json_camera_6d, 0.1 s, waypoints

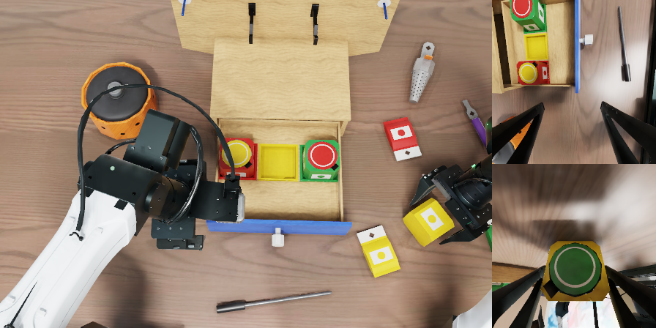R 317 97 894, -44 56 70, 53 79 -30, 78. L -72 70 805, 33 21 92, -3 98 -21, 81. Camera 915, -2 -35 -94
{"right": {"position": [0.317, 0.097, 0.894], "rotation": [0.726, -0.240, 0.644, 0.531, 0.791, -0.305], "gripper": 0.078}, "left": {"position": [-0.072, 0.070, 0.805], "rotation": [0.944, -0.043, -0.328, -0.028, 0.978, -0.208], "gripper": 0.081}}

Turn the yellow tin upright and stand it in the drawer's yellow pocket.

{"right": {"position": [0.317, 0.097, 0.894], "rotation": [0.728, -0.242, 0.642, 0.532, 0.790, -0.306], "gripper": 0.036}, "left": {"position": [-0.072, 0.071, 0.805], "rotation": [0.942, -0.045, -0.331, -0.023, 0.980, -0.197], "gripper": 0.082}}
